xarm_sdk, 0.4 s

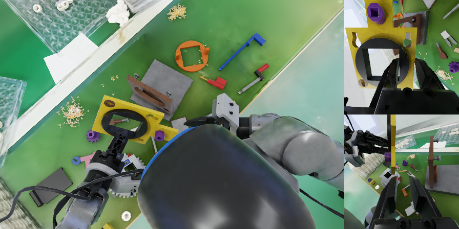R 124 -68 181, 69 67 -27, 56 -73 -39, 21. L 211 50 188, 39 -75 -54, -1 58 -81, 28. Camera 91 14 765, 14 -13 -98, -69 -72 0
right.set_servo_cartesian([123.8, -67.6, 180.6, -124.8, -61.8, -14.6])
right.set_gripper_position(217)
left.set_servo_cartesian([211.0, 50.2, 187.7, -123.4, 12.6, -160.6])
left.set_gripper_position(287)

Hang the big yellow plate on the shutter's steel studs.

right.set_servo_cartesian([122.6, -67.1, 180.5, -123.9, -61.2, -15.4])
right.set_gripper_position(203)
left.set_servo_cartesian([211.9, 29.6, 182.7, -122.4, 16.1, -165.5])
left.set_gripper_position(0)
